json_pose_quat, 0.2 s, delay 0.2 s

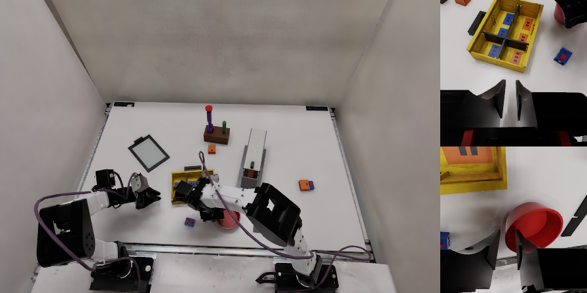R 188 -3 27, 27 -20 -94, 9 -97 23, 22. L 255 225 64, 39 -85 -34, -91 -42 1, 18. Camera -127 -36 968, 56 3 -83, 4 -100 -1
{"right": {"position": [0.188, -0.003, 0.027], "rotation": [0.111, 0.983, 0.061, 0.133], "gripper": 0.022}, "left": {"position": [0.255, 0.225, 0.064], "rotation": [0.310, 0.692, -0.440, 0.482], "gripper": 0.018}}

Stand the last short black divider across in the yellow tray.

{"right": {"position": [0.188, 0.000, 0.031], "rotation": [0.100, 0.984, 0.057, 0.135], "gripper": 0.023}, "left": {"rotation": [0.310, 0.692, -0.439, 0.481]}}
